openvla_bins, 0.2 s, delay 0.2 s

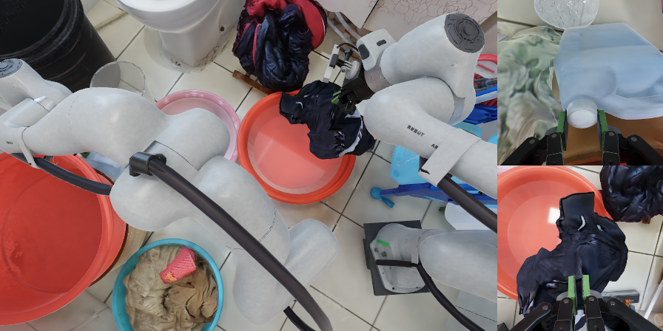R 247 -187 718, -22 3 97, 30 -95 10, 10. L -553 -47 848, -11 46 88, 94 32 -5, 39. Camera 1069, 2 -22 -98

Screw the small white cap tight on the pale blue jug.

128 128 128 128 128 128 0 130 126 128 127 133 153 0
